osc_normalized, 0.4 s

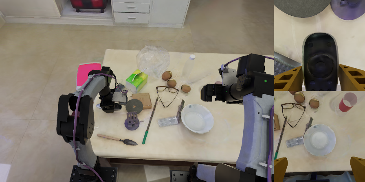R 273 -278 299, 45 -1 -89, -2 -100 0, 93. L 329 182 74, -3 -15 -99, -100 -4 4, 46. Camera -88 39 827, 57 1 -82, 4 -100 1

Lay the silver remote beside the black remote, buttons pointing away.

[0.000, 0.000, 0.000, 0.000, 0.000, 0.000, -1.00, 0.003, -0.004, 0.000, -0.003, 0.001, -0.007, 0.10]
